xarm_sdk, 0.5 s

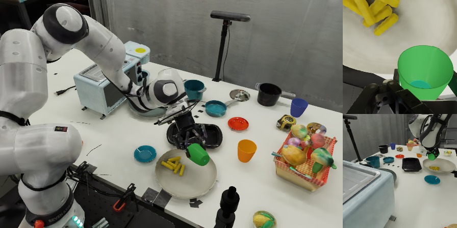R 463 -246 96, -33 -58 -75, 87 -49 -1, 67. Camera -200 -504 891, 67 37 -64, 49 -87 0
arm.set_servo_cartesian([462.6, -245.8, 96.1, -179.6, 41.5, 60.9])
arm.set_gripper_position(651)

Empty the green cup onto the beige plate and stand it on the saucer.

arm.set_servo_cartesian([461.0, -237.2, 124.1, -179.7, 32.5, 62.4])
arm.set_gripper_position(264)
